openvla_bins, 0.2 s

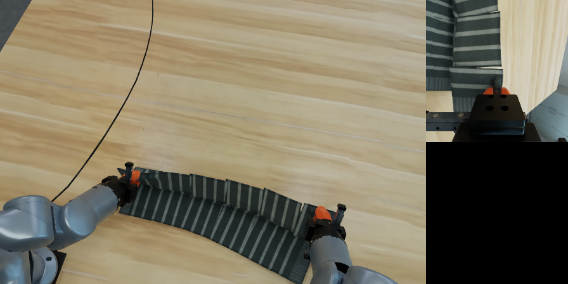R 224 150 762, 16 -31 94, 19 -92 -33, 12. L -177 82 838, 28 -24 93, 18 -94 -29, 13. Camera 918, 0 -39 -92

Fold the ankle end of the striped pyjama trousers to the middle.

127 135 129 131 128 128 0 126 135 129 131 128 128 2
